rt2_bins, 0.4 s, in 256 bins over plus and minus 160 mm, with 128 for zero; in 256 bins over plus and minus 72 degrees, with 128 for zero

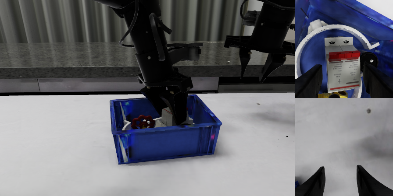R 452 -263 113, 33 0 -94, -31 -94 -11, 35. L 364 -70 63, -2 -31 -95, -86 -48 18, 49. Camera -11 -19 252, 92 -1 -38, -1 -100 -1

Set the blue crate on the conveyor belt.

0 128 128 128 128 128 128 167 128 128 128 128 128 128 129
